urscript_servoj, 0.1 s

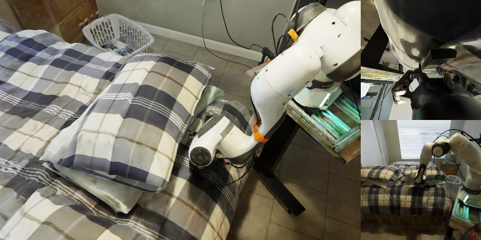R joints 25 53 -25 -106 -12 119 139, 455 -114 43, -52 -53 -67, 78 -62 -12, 53. Camera 908 390 1028, -32 -51 -80, -85 53 0
servoj([0.4446, 0.9282, -0.4383, -1.8583, -0.2104, 2.0797, 2.4244])
rq_move(103)

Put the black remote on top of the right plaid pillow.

servoj([0.4447, 0.9294, -0.4428, -1.8589, -0.2172, 2.0884, 2.4253])
